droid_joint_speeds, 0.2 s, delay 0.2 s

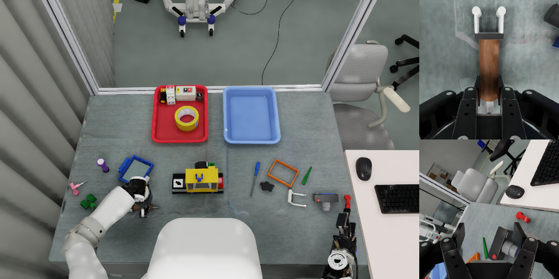R joints 20 -12 -28 -102 12 13 8, 316 -519 163, 86 -43 -26, -46 -45 -77, 72. L joints -42 28 -60 -66 117 55 59, 395 226 17, 1 0 -100, 100 1 1, 22. Camera -14 -23 1292, 49 0 -87, 1 -100 0

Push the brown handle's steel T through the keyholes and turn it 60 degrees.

[0.03, -0.04, 0.02, -0.09, -0.13, -0.07, 0.22, 0.57, -0.04, 0.13, 0.05, -0.29, 0.37, -0.01, 0.38, 1.00]
